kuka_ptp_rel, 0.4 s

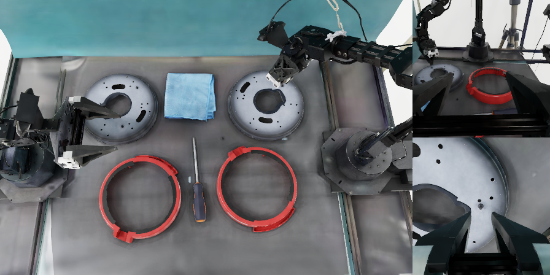R joints -51 1 32 1 56 -1, 245 -273 71, 1 1 -100, 63 -78 0, 24. L joints -1 -55 68 -3 -14 -1, -3 173 295, -1 -100 1, -100 1 6, 69. Camera -263 -14 958, 34 -2 -94, -2 -100 1

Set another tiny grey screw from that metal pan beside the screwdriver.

R: PTP_REL {A1 0.13, A2 0.65, A3 0.41, A4 0.01, A5 -1.06, A6 0.13}
R: GRIP(24.5)
